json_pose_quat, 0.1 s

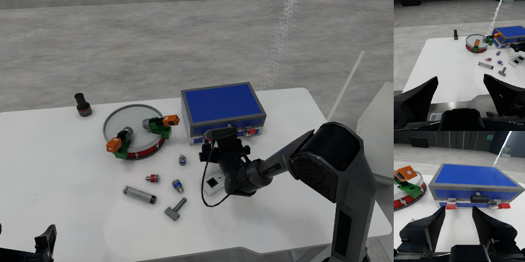R 396 -114 76, 90 9 -42, 10 -99 1, 57. L 98 303 223, 82 3 -57, 4 -100 0, 99. Camera -107 13 723, 65 -8 -76, -10 -99 2
{"right": {"position": [0.396, -0.114, 0.076], "rotation": [0.022, -0.841, -0.045, -0.538], "gripper": 0.057}, "left": {"position": [0.098, 0.303, 0.223], "rotation": [0.010, -0.886, -0.016, -0.464], "gripper": 0.099}}

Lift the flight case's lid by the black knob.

{"right": {"position": [0.397, -0.136, 0.087], "rotation": [0.024, -0.830, -0.045, -0.555], "gripper": 0.066}}
